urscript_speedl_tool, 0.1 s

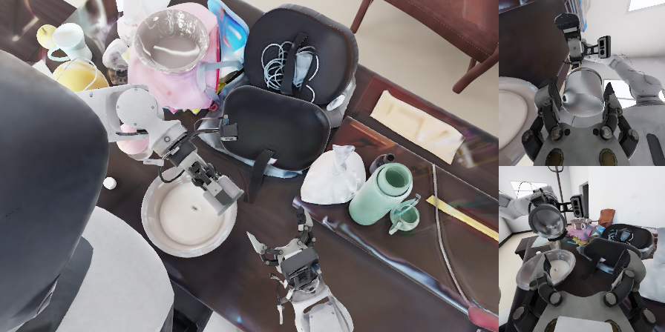R 52 808 156, -42 -20 89, 90 6 44, 119. L -46 761 185, 70 25 -67, 5 -95 -30, 80. Camera 1007, 0 95 32, 100 0 0

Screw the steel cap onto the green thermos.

speedl(in_tool([-0.028, 0.154, -0.059, -0.46, -0.05, -0.17]), a=5) # right
rq_move(1) # right
speedl(in_tool([0.008, 0.018, -0.006, 0.18, 0.24, -0.29]), a=5) # left
rq_move(172) # left
